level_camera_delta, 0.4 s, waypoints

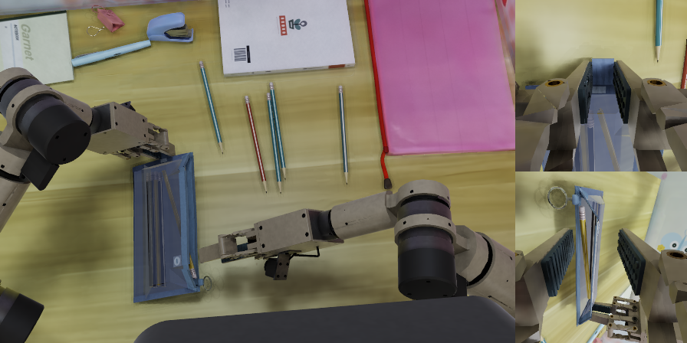R -56 794 161, -78 63 -7, -61 -78 -14, 36. L -157 858 347, 39 91 14, 91 -40 8, 17. Camera 901, 0 94 34, 100 0 0

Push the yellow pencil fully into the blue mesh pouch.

R481510500492507500499 L500500500500500500483
